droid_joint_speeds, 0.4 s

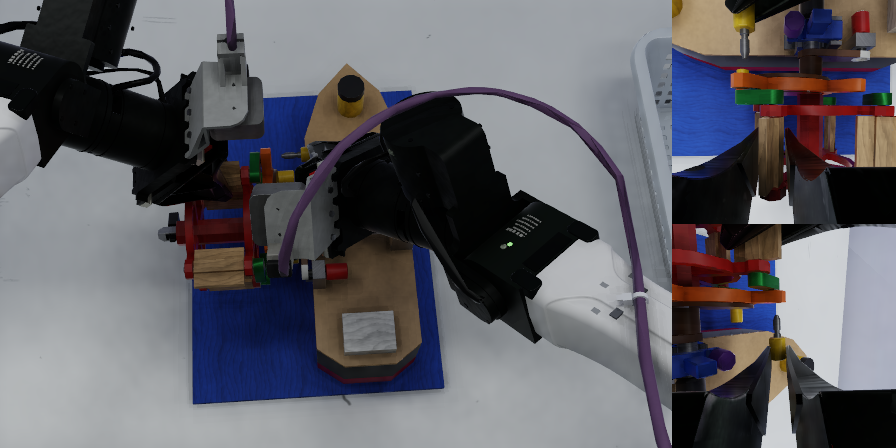R joints 42 92 60 2 -16 -66, 344 21 164, 44 76 -48, 68 7 73, 12. L joints -16 98 79 -49 45 59, 329 106 146, 5 -75 -66, -100 -9 3, 18. Camera 4 4 860, 37 0 -93, 2 -100 1

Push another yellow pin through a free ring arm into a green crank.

[0.00, 0.00, 0.00, 0.00, 0.00, 0.00, 1.00, 0.00, 0.00, 0.08, -0.09, -0.01, 0.00, 0.81]
